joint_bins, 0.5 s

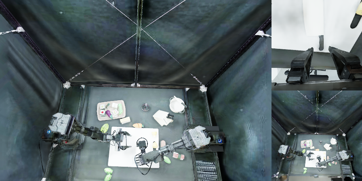R joints 20 23 4 -1 62 104, -162 -61 50, 0 1 -100, 14 -99 -1, 41. L joints -7 9 53 -8 -40 5, -38 29 73, -5 -91 -41, 100 -4 -1, 64. Camera -191 22 1252, 42 -2 -91, 2 -100 3

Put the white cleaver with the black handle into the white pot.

129 136 129 128 121 127 159 128 128 128 128 128 128 255
